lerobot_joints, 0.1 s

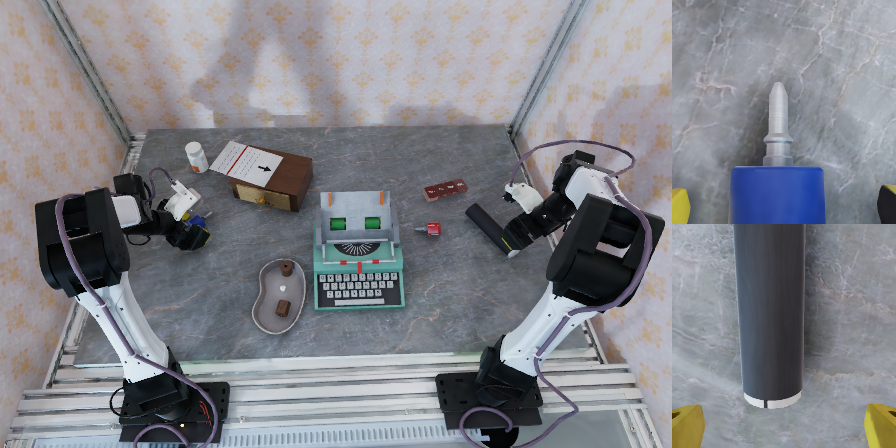R joints -29 103 74 -53 -9 -58, 324 -449 81, 18 7 -98, 50 -87 3, 69. L joints 20 114 63 -17 35 55, 416 332 17, 45 -45 -77, -71 -71 1, 78. Camera -161 14 866, 56 -3 -83, -4 -100 1
{"right_j1.pos": -28.7, "right_j2.pos": 103.2, "right_j3.pos": 73.9, "right_j4.pos": -53.3, "right_j5.pos": -8.8, "right_j6.pos": -57.8, "right_grip.pos": 74, "left_j1.pos": 19.8, "left_j2.pos": 114.5, "left_j3.pos": 63.0, "left_j4.pos": -17.0, "left_j5.pos": 34.6, "left_j6.pos": 55.1, "left_grip.pos": 84}

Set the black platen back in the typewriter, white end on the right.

{"right_j1.pos": -28.7, "right_j2.pos": 103.2, "right_j3.pos": 74.0, "right_j4.pos": -54.2, "right_j5.pos": -9.9, "right_j6.pos": -58.0, "right_grip.pos": 75, "left_j1.pos": 19.8, "left_j2.pos": 114.5, "left_j3.pos": 63.0, "left_j4.pos": -17.0, "left_j5.pos": 34.6, "left_j6.pos": 55.1, "left_grip.pos": 84}
